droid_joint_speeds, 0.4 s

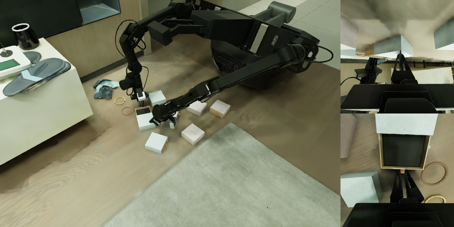R joints 10 111 -87 -15 8 -63, 384 -207 24, 13 32 -94, 92 -40 -1, 10. L joints -37 140 -136 -11 3 -126, 425 -58 46, 35 -56 -75, 85 53 0, 0. Camera 862 617 948, -45 -52 -73, -76 65 0

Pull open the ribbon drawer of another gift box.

[-0.05, -0.01, 0.09, -0.08, 0.05, -0.01, 0.95, -0.05, -0.15, 0.27, -0.11, 0.05, 0.00, 1.00]
